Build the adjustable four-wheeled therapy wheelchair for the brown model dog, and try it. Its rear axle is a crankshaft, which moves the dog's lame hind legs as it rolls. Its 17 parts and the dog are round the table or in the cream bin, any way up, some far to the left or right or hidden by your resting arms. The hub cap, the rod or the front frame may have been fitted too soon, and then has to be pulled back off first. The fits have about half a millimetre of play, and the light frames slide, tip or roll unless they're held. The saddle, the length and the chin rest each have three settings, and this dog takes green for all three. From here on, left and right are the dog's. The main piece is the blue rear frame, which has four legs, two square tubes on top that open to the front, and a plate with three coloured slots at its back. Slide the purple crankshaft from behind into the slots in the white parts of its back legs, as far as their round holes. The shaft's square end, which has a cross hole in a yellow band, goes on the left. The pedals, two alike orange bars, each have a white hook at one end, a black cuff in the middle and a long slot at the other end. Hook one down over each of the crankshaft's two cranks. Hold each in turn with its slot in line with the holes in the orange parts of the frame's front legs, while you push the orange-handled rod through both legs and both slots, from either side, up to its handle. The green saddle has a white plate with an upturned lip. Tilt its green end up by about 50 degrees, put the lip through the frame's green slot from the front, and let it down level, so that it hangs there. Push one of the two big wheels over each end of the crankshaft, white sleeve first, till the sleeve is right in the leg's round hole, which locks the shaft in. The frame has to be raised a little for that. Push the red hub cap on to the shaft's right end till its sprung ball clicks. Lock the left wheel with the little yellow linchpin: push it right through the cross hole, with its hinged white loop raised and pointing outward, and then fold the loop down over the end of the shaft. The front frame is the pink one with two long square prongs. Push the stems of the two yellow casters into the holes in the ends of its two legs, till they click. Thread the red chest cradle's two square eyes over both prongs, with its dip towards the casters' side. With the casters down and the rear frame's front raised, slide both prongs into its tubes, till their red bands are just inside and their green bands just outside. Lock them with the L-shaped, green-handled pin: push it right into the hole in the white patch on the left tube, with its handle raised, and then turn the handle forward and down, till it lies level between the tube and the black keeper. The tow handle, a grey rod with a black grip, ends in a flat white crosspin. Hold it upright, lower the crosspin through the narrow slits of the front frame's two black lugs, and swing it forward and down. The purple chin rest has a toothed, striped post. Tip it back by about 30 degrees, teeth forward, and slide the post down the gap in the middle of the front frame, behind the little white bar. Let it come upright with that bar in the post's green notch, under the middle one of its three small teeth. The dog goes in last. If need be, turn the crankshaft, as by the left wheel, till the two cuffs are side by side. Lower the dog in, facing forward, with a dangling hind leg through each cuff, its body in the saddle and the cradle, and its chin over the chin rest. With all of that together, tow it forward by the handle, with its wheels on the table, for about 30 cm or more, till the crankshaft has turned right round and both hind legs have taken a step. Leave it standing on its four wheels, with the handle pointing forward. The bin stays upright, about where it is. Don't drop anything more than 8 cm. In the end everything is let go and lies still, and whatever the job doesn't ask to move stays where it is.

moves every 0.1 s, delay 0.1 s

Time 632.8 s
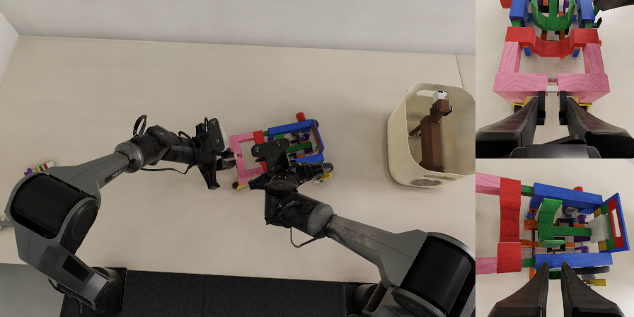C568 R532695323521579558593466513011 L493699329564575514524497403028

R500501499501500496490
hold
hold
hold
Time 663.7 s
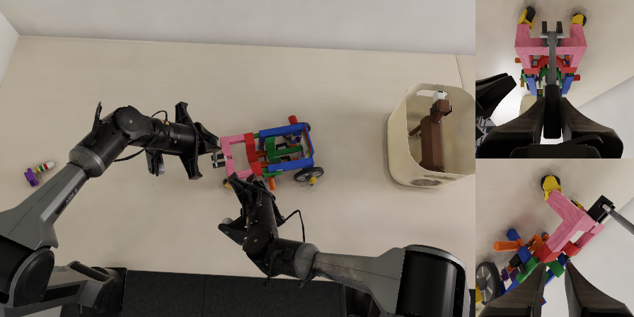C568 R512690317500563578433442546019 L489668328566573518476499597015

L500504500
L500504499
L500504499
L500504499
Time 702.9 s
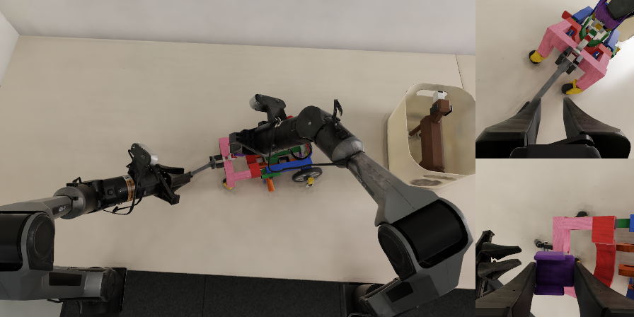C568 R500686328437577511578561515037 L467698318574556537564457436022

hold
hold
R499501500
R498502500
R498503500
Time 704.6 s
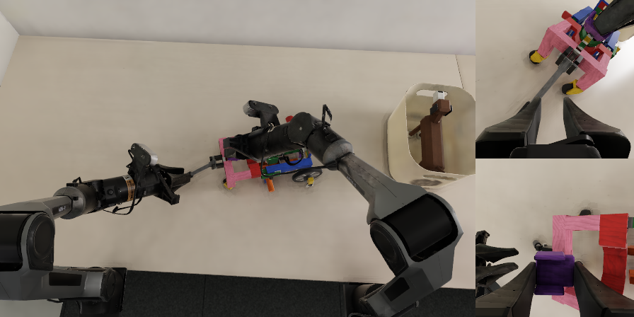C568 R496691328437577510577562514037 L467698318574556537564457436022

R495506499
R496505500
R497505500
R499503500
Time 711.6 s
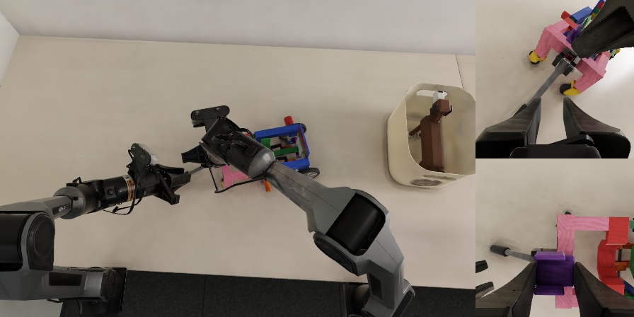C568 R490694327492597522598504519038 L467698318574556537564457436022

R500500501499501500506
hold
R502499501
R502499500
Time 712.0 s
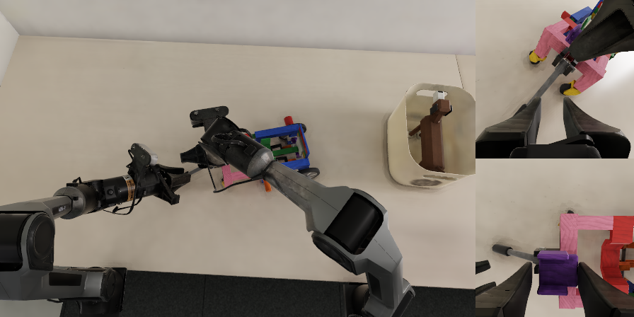C568 R489694327492597521598505518045 L467698318574556537564457436022

R502499500
R502499500
hold
hold
hold
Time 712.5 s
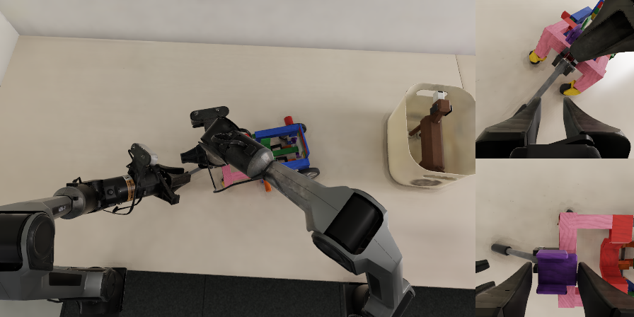C568 R490694326492598521598504518045 L467698318574556537564457436022

R501497500
R501495500
R501490498
R500484497
R503479500501500502500
R506477502
R516481512502501502515
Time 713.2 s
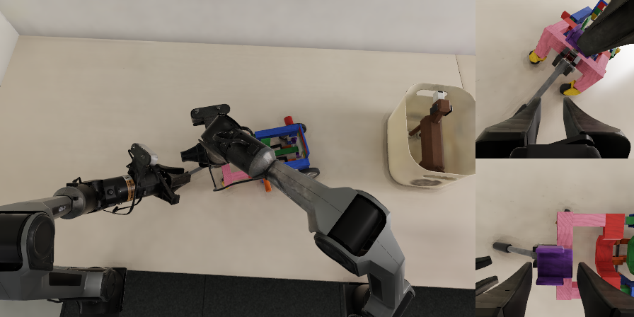C568 R491689326493598521598504517045 L467698318574556537564457436022

R526487521501501501515
R539491531500502500509
R547495534499503500500
R555496534499503499500
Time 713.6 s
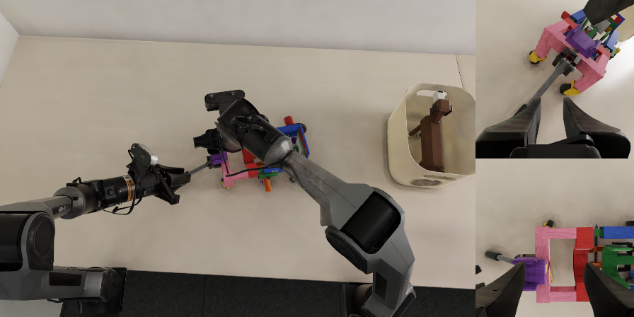C568 R501686335493597522599504514060 L467698318574556537564457436022

R559497533499503499500
R563497531499503499500
R565497529499503500500
R567497525499503500500
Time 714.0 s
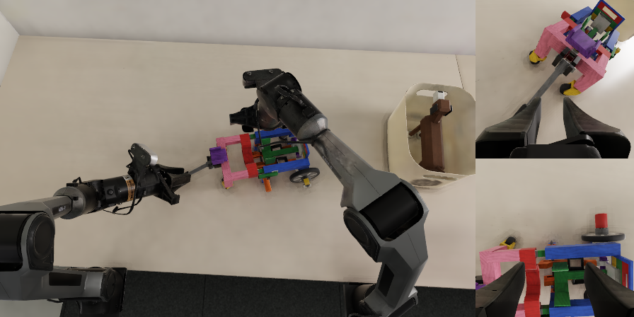C568 R522684346495598522600503509060 L467698318574556537564457436022

R568496522498503500500
R569496518499502500500
R569496514499502500500
R570496509500503500500
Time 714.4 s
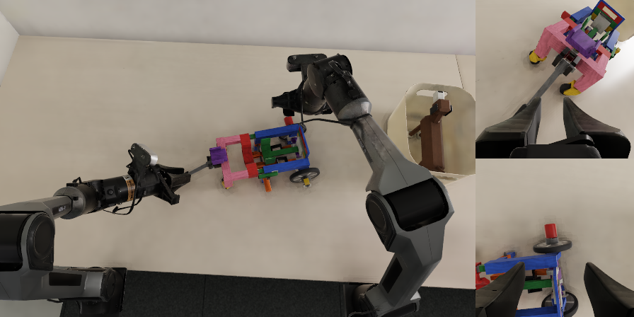C568 R546683353497598521600502504060 L467698318574556537564457436022

R570496506500503501500
R571497502501503501500
R571497499501503501500
R570497495502503500500
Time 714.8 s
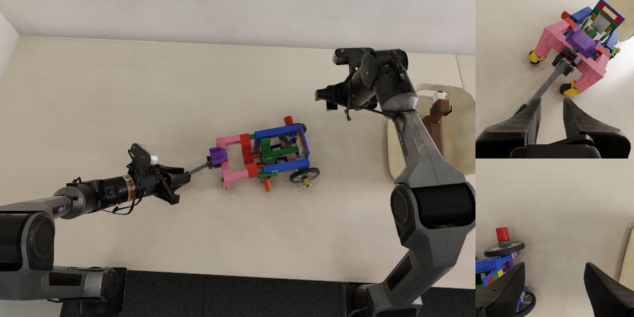C568 R570682353498598520600502499060 L467698318574556537564457436022

R570497493502503500500
R569497489503503500500
R569498487503503500500
R567501483503503500500
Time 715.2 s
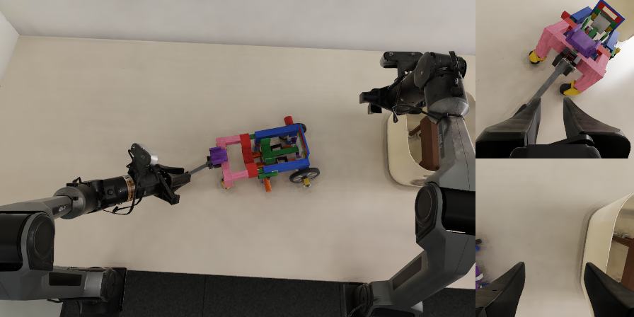C568 R594681349499598520600502494060 L467698318574556537564457436022

R565505481503503500500
R560513479502503500500
R556520478501503501500
R545523480501503501500
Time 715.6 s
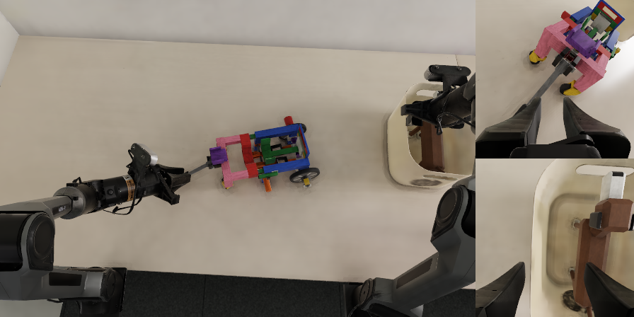C568 R614684340500598520599502489060 L467698318574556537564457436022

R537524483500502501500
R522524492
R511522500
R503516504
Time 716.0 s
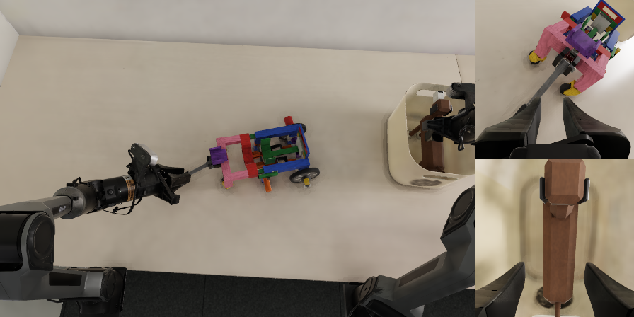C568 R623691335500598518599503487060 L467698318574556537564457436022

R501510504
R500506503
R500504503
R500504503
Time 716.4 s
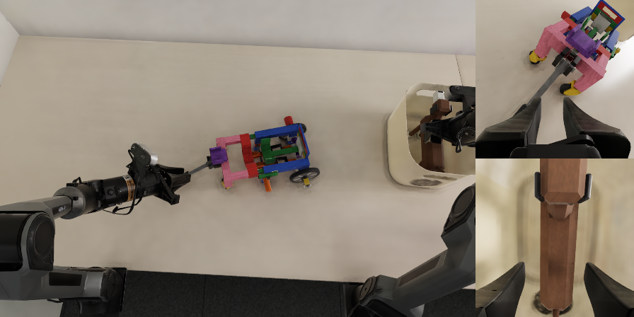C568 R623692336500598519599503487060 L467698318574556537564457436022

R500504503
R500504502
R501503501
hold
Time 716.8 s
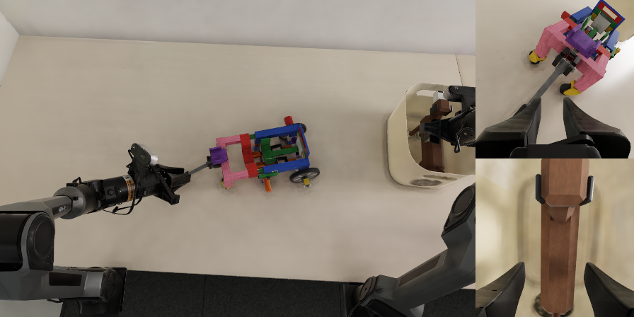C568 R623693336499598520599503488060 L467698318574556537564457436022

hold
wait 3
R501503504501501500500
R503507508503501499500
R505511511503501499500
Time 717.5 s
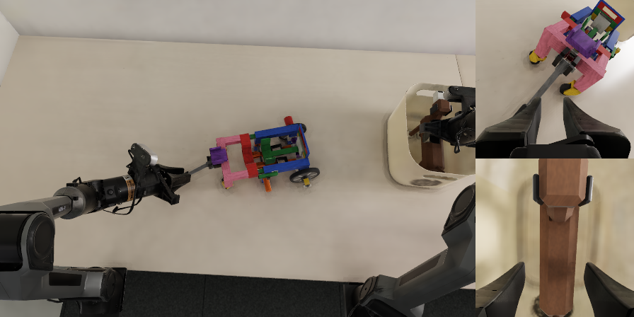C568 R624694337500598521599503487060 L467698318574556537564457436022

R505513513503501499500
R503516510
R501516509
R499513506
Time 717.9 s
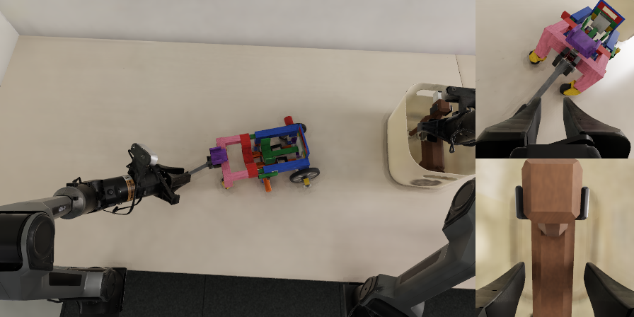C568 R626699340501597523599503486060 L467698318574556537564457436022

R498511505
R498506503
R498503502
R497501502
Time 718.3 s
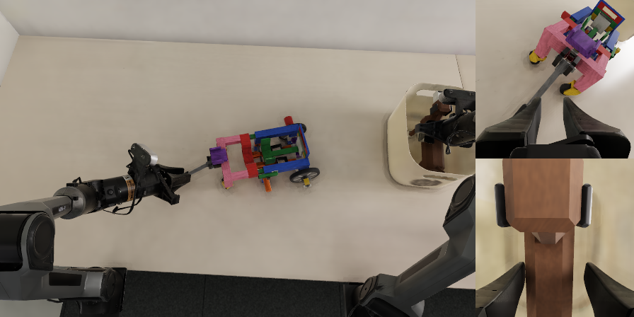C568 R626702341501597523599503485060 L467698318574556537564457436022

R497500502
R497500501
R498500501
hold
hold
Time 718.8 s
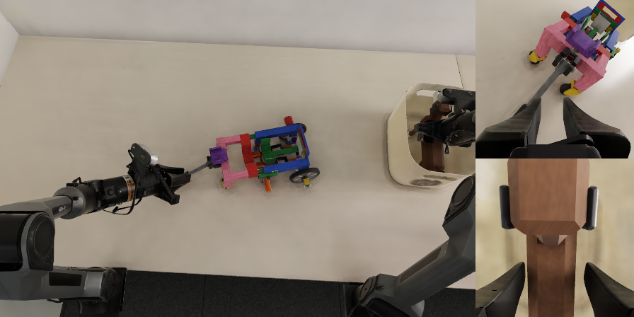C568 R626702341501597523599503486060 L467698318574556537564457436022

R499500500500500500460
R500500500500500500460
R500500500500500500460
R500500500500500500460
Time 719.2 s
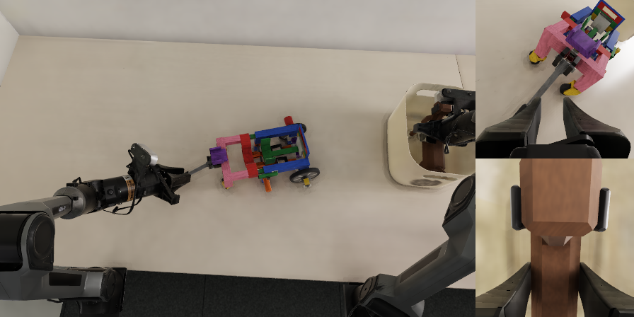C568 R625702341501597523599503486044 L467698318574556537564457436022

R500499500500500500460
R500500500500500500460
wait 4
R500497500 L504497499505504501500
R500495500 L509493498510507502500
R500488500 L519484495520514504500
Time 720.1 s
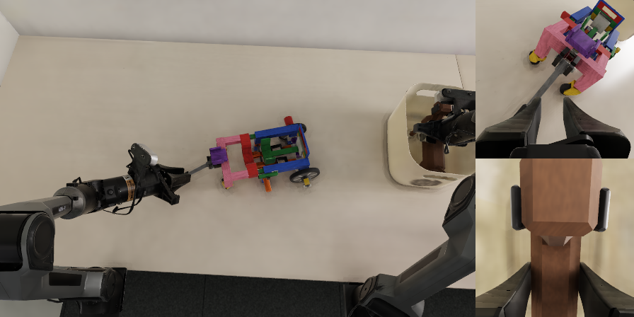C568 R625702341501597523599503486044 L468698318574555537563460434022

R500481500 L528477492528519505500
R500472500 L533472489534523506500
R501465500 L535470487537524506500
R502459500504501499490 L535477485538525507500
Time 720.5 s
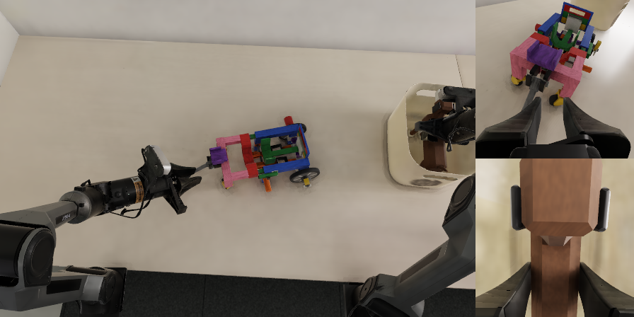C568 R625698341499597522599504487044 L477691316580548536546489412022

R501457499506501498490 L535485483538525507500
R501456499507501498490 L534496482536525509500
R502455499508501499490 L533505481535524510500
R502455499509501499490 L531519480532523512500
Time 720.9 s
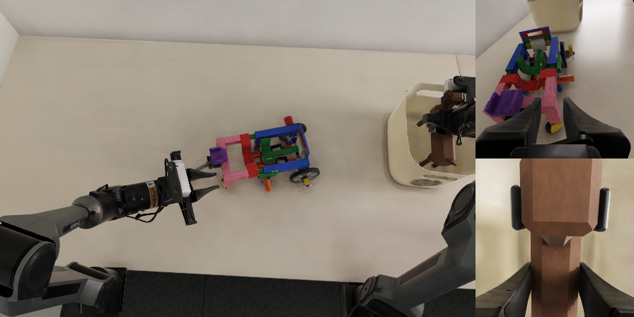C568 R625687342501596528599503487044 L488688311586542529517530406022

R501454499509501499490 L529527480530523514500
R499455500509500498490 L524530481526521513500
R497455500509499498490 L519528483523519512500
R491457501508497498490 L514521488518514509500
